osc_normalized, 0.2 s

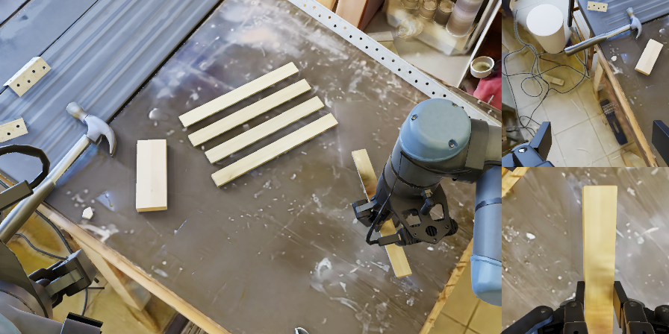R 318 -153 56, 0 0 -100, 33 94 0, 26. L 373 341 416, 46 0 -89, 1 -100 0, 87. Camera 120 239 1008, 38 -24 -89, -54 -84 0

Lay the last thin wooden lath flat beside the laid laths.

[0.170, 0.023, 0.045, 0.001, -0.001, 0.392, 1.00, 0.000, 0.000, 0.000, 0.000, 0.000, 0.000, -1.00]
